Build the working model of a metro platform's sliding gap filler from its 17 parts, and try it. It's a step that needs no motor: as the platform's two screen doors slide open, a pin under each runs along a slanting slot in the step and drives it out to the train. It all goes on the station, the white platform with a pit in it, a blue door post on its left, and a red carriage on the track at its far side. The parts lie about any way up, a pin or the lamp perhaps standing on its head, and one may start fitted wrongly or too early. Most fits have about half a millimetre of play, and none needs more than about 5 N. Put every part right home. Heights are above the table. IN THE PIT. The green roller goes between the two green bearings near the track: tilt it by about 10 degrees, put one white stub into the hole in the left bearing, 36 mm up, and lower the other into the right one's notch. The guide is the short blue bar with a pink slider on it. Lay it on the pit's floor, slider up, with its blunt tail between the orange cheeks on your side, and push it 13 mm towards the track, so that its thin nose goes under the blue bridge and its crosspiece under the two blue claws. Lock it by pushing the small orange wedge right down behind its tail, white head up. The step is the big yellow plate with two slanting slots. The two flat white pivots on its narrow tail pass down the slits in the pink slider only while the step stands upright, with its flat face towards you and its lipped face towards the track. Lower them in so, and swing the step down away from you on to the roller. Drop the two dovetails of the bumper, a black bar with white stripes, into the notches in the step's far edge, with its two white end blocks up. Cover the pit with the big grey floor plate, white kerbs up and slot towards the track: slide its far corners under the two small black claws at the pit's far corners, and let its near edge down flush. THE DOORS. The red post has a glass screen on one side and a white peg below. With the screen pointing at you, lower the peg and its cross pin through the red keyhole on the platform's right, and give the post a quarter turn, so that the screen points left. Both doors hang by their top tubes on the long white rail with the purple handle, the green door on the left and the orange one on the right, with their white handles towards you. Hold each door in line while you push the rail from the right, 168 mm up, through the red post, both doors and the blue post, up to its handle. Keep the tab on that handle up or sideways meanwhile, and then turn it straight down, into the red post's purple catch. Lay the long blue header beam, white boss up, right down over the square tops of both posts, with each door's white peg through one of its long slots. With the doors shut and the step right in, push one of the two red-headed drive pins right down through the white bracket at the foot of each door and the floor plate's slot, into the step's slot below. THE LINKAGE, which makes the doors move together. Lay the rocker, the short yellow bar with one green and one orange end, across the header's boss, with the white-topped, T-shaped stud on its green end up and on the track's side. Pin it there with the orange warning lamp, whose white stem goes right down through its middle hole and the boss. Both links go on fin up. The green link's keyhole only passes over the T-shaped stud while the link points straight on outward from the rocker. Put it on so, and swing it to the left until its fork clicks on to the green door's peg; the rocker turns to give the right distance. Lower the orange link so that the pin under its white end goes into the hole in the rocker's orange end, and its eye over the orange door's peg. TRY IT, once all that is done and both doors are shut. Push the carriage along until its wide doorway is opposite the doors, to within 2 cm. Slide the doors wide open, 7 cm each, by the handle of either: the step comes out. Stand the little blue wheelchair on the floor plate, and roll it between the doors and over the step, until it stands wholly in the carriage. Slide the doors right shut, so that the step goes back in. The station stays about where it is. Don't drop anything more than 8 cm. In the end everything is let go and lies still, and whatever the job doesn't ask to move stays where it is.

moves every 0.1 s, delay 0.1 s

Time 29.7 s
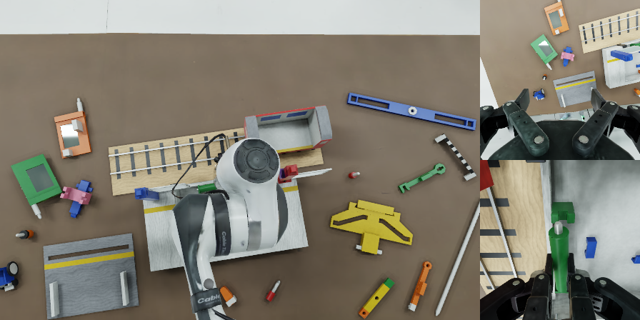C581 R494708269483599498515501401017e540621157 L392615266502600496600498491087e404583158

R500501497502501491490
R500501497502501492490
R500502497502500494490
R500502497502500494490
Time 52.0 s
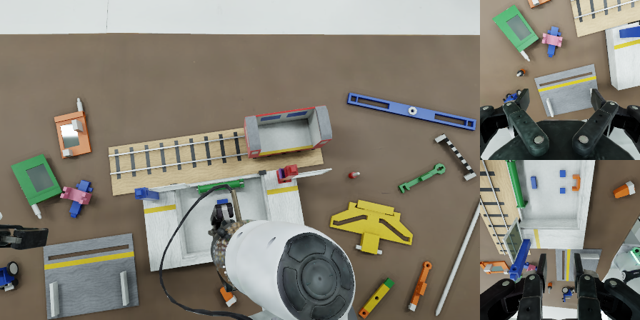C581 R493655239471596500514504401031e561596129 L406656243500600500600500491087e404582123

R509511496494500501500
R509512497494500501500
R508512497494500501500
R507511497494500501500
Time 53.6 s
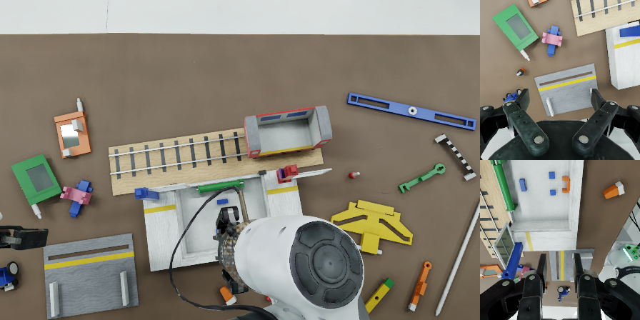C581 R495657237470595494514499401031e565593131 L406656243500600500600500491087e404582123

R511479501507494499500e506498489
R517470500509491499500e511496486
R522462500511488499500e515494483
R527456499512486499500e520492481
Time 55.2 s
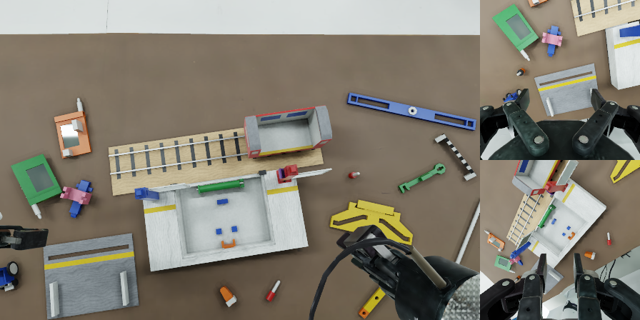C581 R543613242475594523566534433031e601583119 L406656243500600500600500491087e404582123

R566504517505476495500e550497512
R564513519503476494500e548498516
R561521519502477494500e545500518
R558528520500477494500e542501521
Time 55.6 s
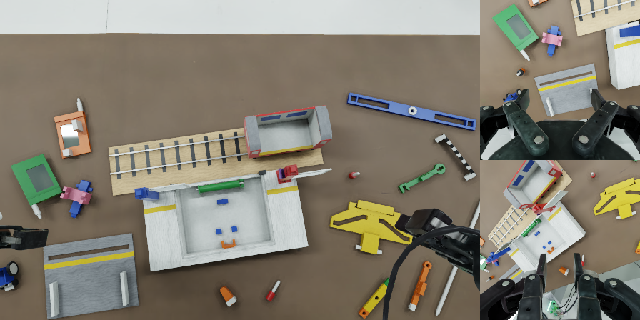C581 R564616249478595521581530450031e614582124 L406656243500600500600500491087e404582123

R555533519499477493500e539502523
R552538518498477493500e535503524
R548541517497477493500e532504525
R544543515496477493500e528505525
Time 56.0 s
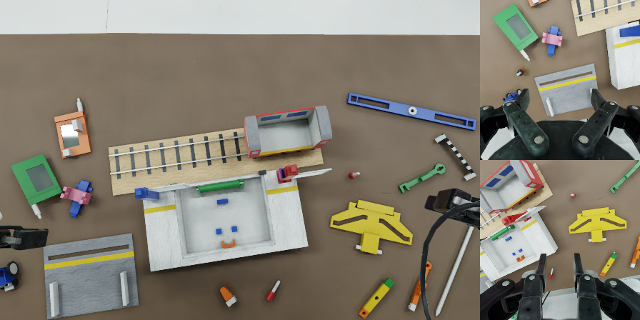C581 R580627256485598515593520468031e625582132 L406656243500600500600500491087e404582123

R541544513495478494500e525505524
R537543512495479494500e522505523
R534542510495481495500e519505522
R530539507495482495500e516505520
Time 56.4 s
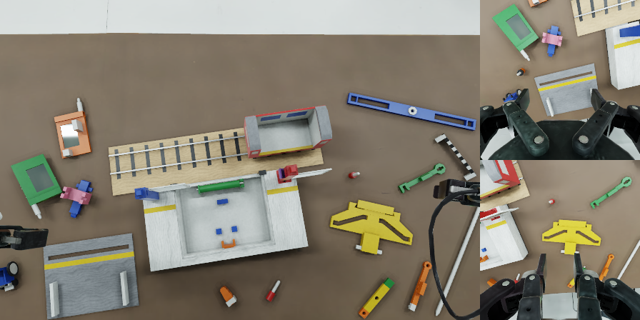C581 R593643262494599508599507488031e631583141 L406656243500600500600500491087e404582123

R527536505494484496500e514505518
R524531503495485497500e512504515
R521526502495488498500e510504513
R517520501496490499500e508503509
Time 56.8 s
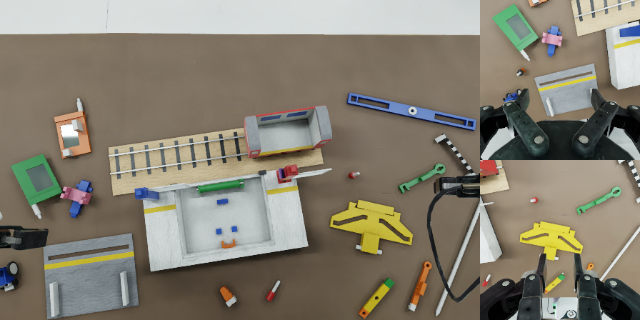C581 R600653264500600503600500502031e633584147 L406656243500600500600500491087e404582123

R513514499497493500500e507503506
R510509498497495501500e506502503
R508505497498496502500
R507504497498497502500
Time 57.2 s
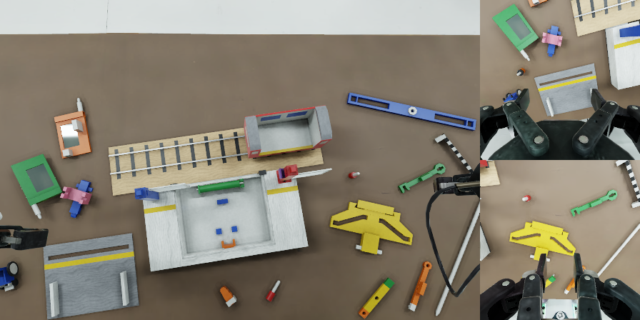C581 R601655265502600502600498506031e634584149 L406656243500600500600500491087e404582123

R507503497498498503500
R507503496498498503500
R506502496498498503500
R503501496498499503500
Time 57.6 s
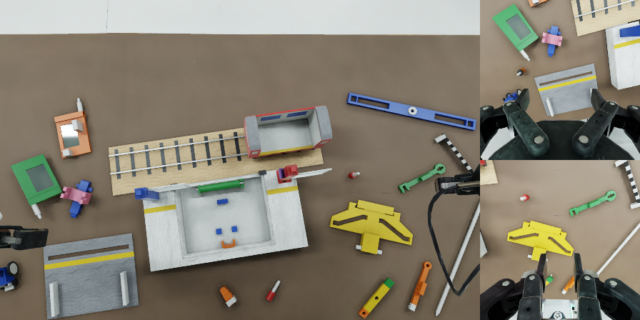C581 R603656265502600501600498508031e634584149 L406656243500600500600500491087e404582123

R499500496499499503500
R496499496
R495498496
R495498496
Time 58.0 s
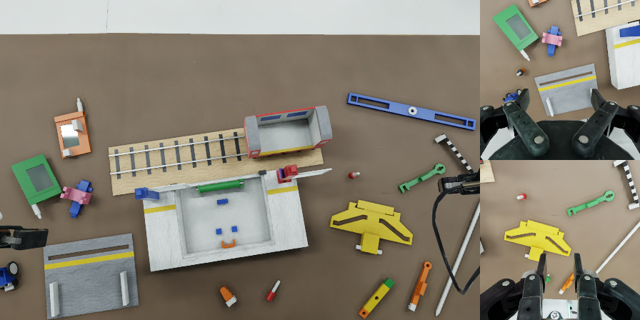C581 R604657265502600501600498508031e634584149 L406656243500600500600500491087e404582123

R496498496
R497498496
R498498497
R498499497
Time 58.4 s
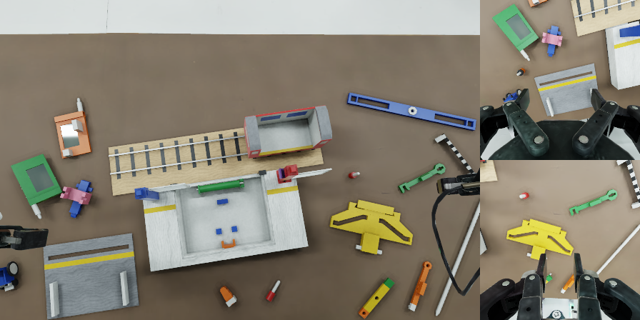C581 R603657265500600500600500508031e635584149 L406656243500600500600500491087e404582123

R498499498
hold
hold
hold
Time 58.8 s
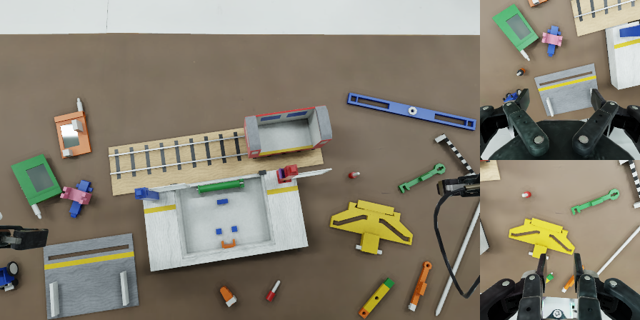C581 R603656264499600500600501509031e636585148 L406656243500600500600500491087e404582123

hold
hold
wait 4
L500508504500492500471
L500515508500484500471
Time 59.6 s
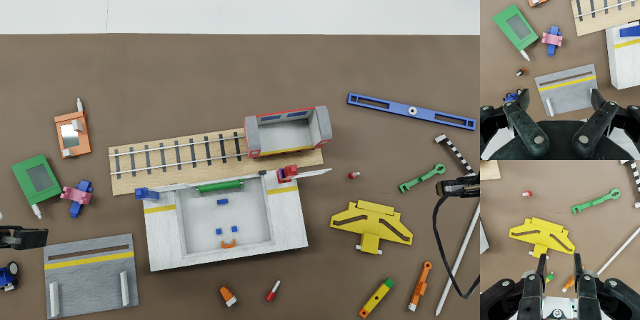C581 R602656264499600500600501509031e636585148 L406656243500600499600500491087e405582124

L502530514500469500471
L504543521501458499488
L505554524500450499500
L505559525500447499500
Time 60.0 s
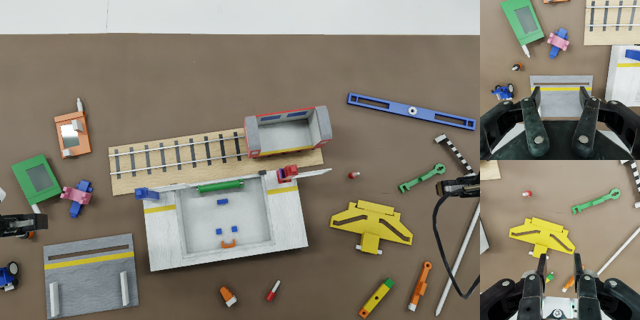C581 R602656264499600500600501509031e636585148 L406664248500600499596500527058e406581129

L505559525500445499500
L505558525500445499500
L505555524500445499500
L505554523501446499500
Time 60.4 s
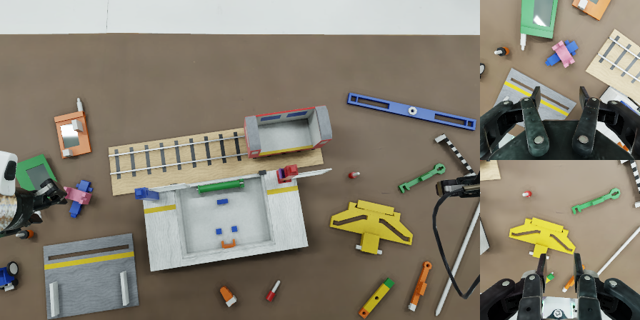C581 R602656264499600500600501509031e636585148 L407679254501600499572500569058e407581139

L504552518501456500500
L505551514501465500500
L504543507501479500500
L503535503501488500500
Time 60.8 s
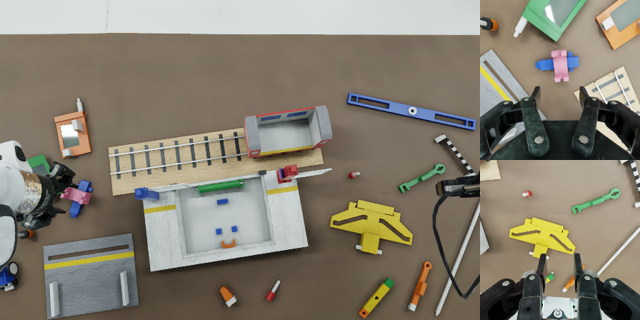C581 R602656264499600500600501509031e636585148 L408696261501600499534501594058e407581151

L502521500501494500500
L502511498502497500500
L502504498
L502501498
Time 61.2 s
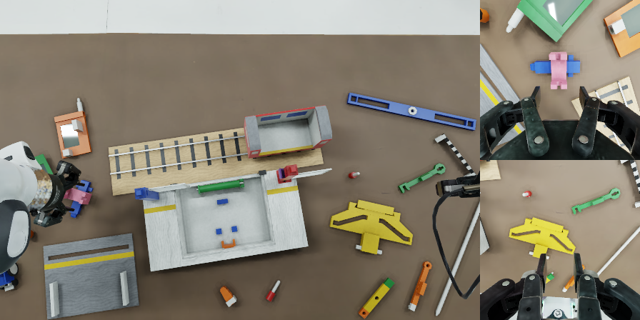C581 R602656264499600500600501509031e636585148 L408701261502600498530501595058e407582155

L502501497
L503501497
L502501496
L502500496
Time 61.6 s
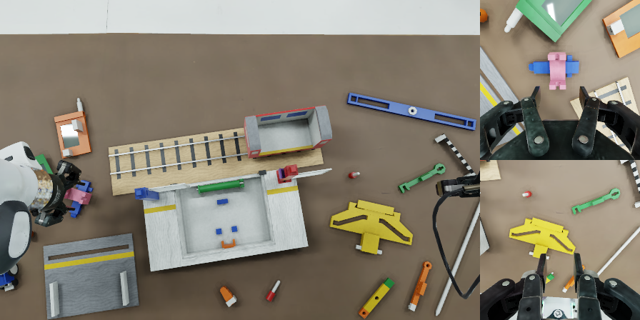C581 R603656264499600500600501508031e636585148 L408701261502600499530500595058e407582155

L501498496
L500497497
L500496498
L500497499
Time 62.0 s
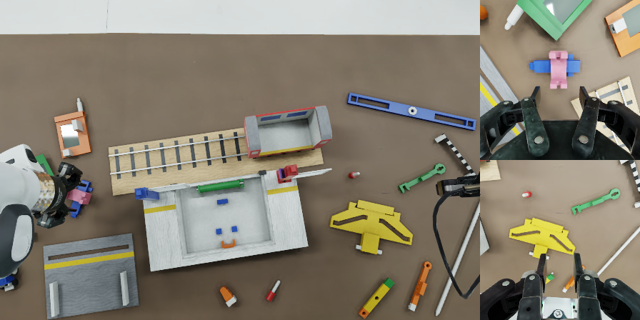C581 R603656264499600500600501508031e636585148 L408702261501600500529500596058e407582154

hold
hold
hold
hold
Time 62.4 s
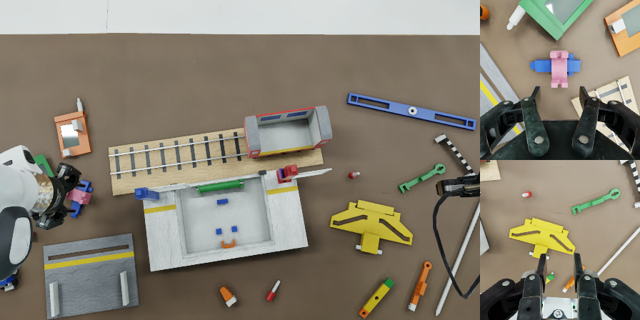C581 R603656264499600500600501508031e636585148 L408701260501600501529499596058e407582153

L500514500
L500526500
L501534500
L501538502
L501534504
L501528506
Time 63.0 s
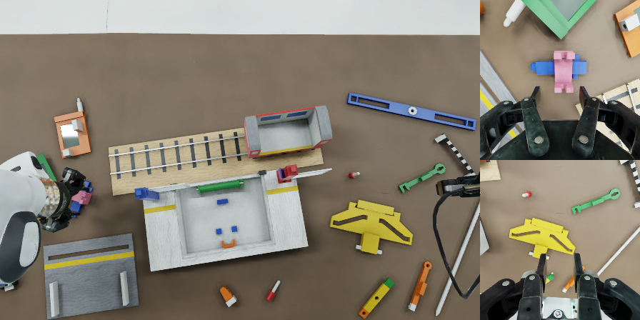C581 R603656264499600500600501508031e636585148 L408708259501600501529499596058e407582155

L501519507
L500512507
L500507507
L500505506
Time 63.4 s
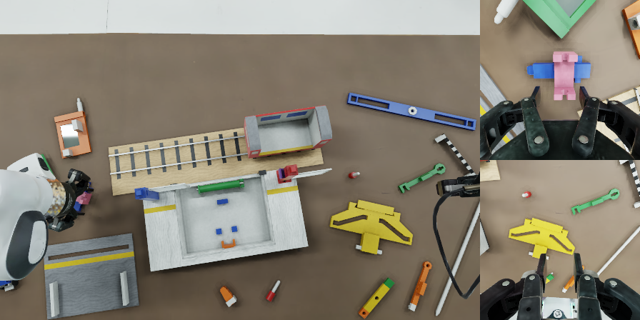C581 R603656264499600500600501509031e636585148 L409712259502600500529499596058e407583159

L500505506
L500505506
L500505506
L500505506
L500503505
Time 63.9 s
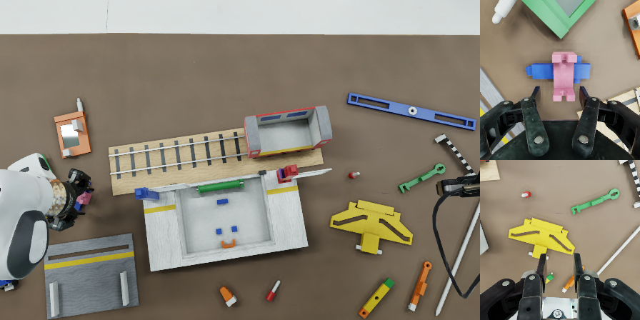C581 R603656264500600500600500508031e636585148 L409713259502600501529499596058e406583159

L500501505
L500499504
L499498502
hold
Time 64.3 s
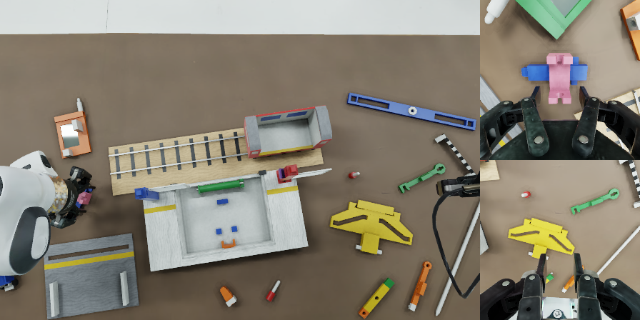C581 R603656264500600500600500508031e635585148 L409714261502600500529499596058e406583161

L499499498
L499499498
L500499498
L500499498
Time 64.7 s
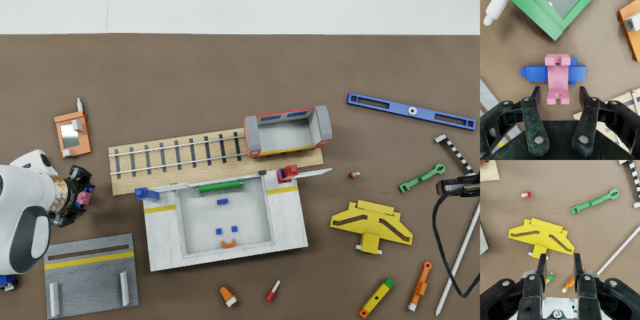C581 R603656264500600500600500508031e635585148 L408714261502600501529499596058e406583161

L500499498
L500499498
hold
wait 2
L500499499499500500460
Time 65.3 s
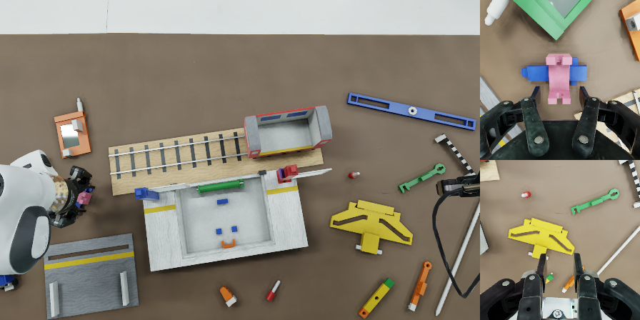C581 R603656264500600500600500508031e635585148 L409714260501600500529500596058e406583161

L500499499499500500460
L500499500500499500460
L499499500500499500460
L499500500500500500471
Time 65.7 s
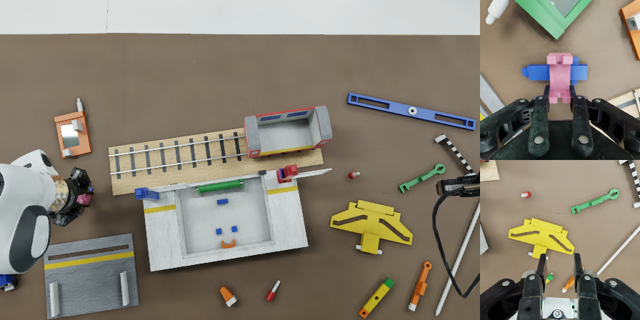C581 R603656264500600500600500508031e635585148 L409714260501600499529500596029e406583161

L499500500500500500471
L499500500500500500471
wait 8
L500489500
L500479500
L504462494500504500490
L508449488501507500490
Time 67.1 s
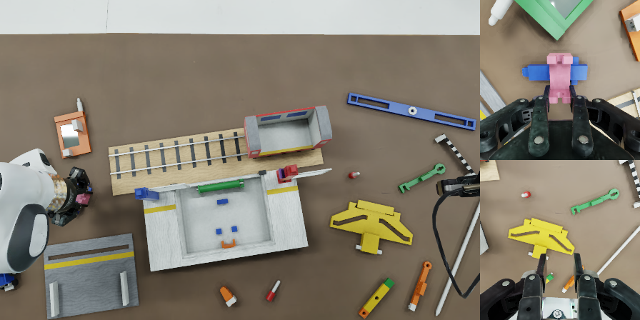C581 R603656264500600500600500508031e635585148 L408712260501600498528501596029e406583160

L519442469502516499490
L529440453502524499490
L539443440502532498490
L545448431503536497490
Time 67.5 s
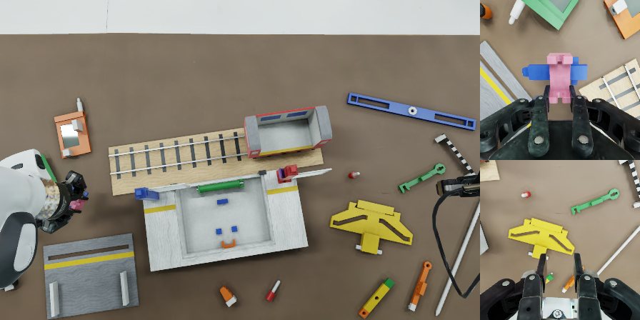C581 R603656264500600500600500508031e635585148 L413697255500600497543502590029e408581148

L550455430503540496490
L551460432503543496490
L554468439503546495490
L557474446503549495490
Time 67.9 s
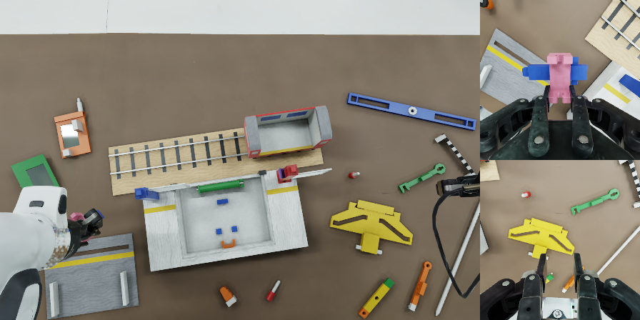C581 R603656264500600500600500508031e635585148 L427682237500600498576501565029e408582126

L559483456503552495490
L561489463503554495490
L562496471503556496490
L563501476502557496490
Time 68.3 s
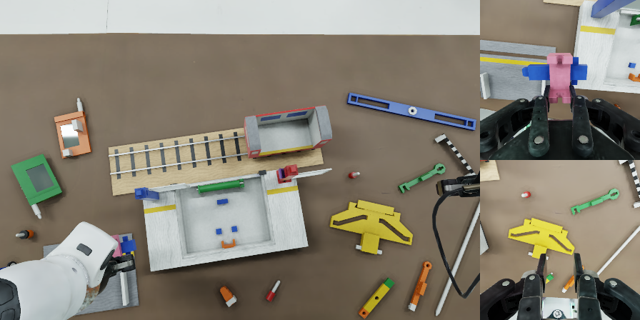C581 R603656264500600500600500508031e635585148 L444675226501600500598499518029e403584115

L563507485502558496490
L565510494502558495490
L566519507502557495490
L567527517501556496490
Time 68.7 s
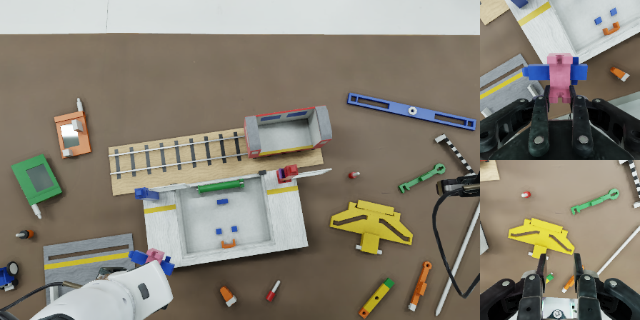C581 R603656264500600500600500508031e635585148 L463676220503600502588499453029e401583120

L565537530501554497490
L563544540500552498490
L557550550501548498490
L552554556501545499490
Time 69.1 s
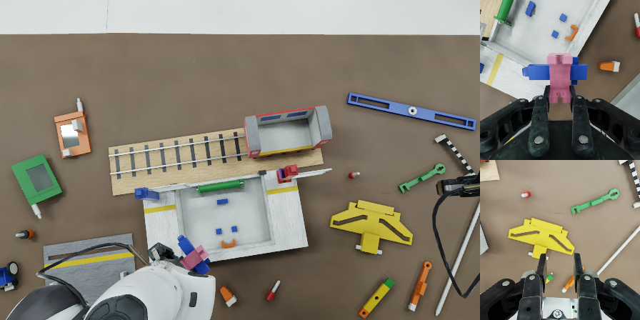C581 R603656264500600500600500508031e635585148 L478684226505600502556499418029e406581133

L542553553501537499490
L535551546501530499490
L525542532501519499490
L517534520501511499490
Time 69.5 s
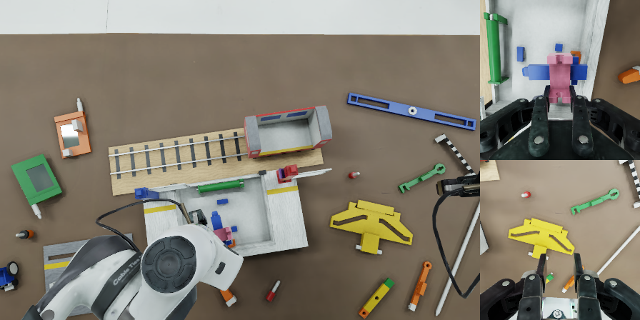C581 R603656264500600500600500508031e635585148 L488699239506600500523499403029e417582152

L510520511501506499490
L507509506501504499490
L505501505502503498490
L505499505502502498490
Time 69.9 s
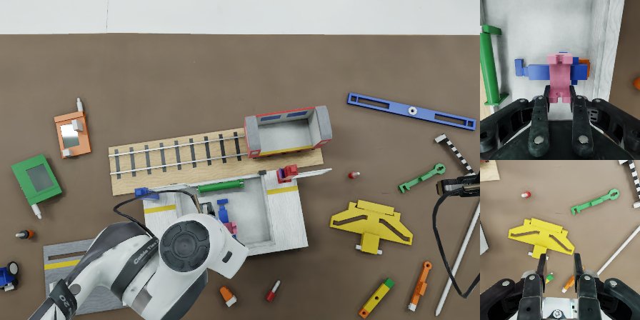C581 R603656264500600500600500508031e635585148 L490706241505600499518498402029e421584159

L504499505502502498490
L504500504
L503500503
L502501502
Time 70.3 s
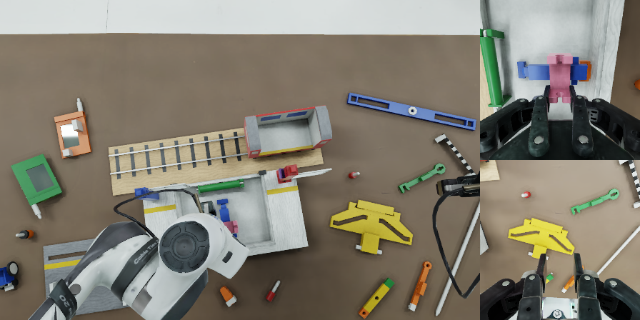C581 R603656264500600500600500509031e635585148 L491706242506600501516499401029e421584159

hold
hold
hold
hold
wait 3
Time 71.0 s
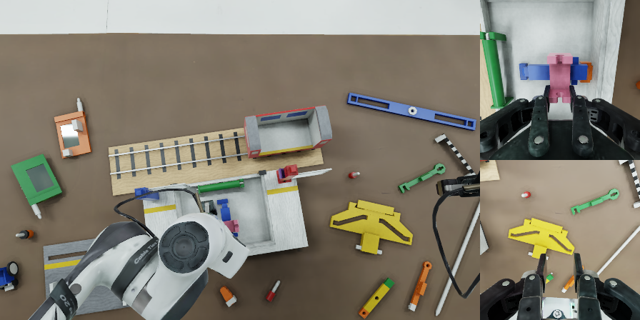C581 R603656264500600500600500509031e635585148 L491706243507600501516500401029e421584159

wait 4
L499501499
L498503498498500500490
L498504498
L498505498
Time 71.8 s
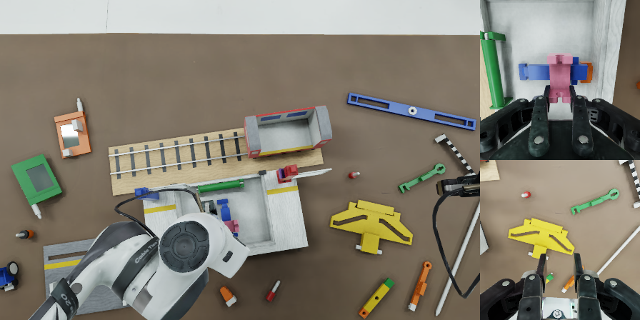C581 R603656264500600500600500509031e635585148 L491707242507600501515500401029e422585160

L498506499
L499505499
L499504500
L500502500
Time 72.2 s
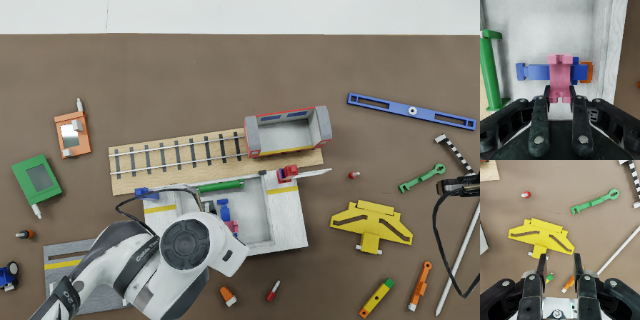C581 R603656264500600500600500509031e635585148 L491708242506600500515499401029e422585160

L500502500
L500502500
L498502500
L497502499
L495502499
L494501499
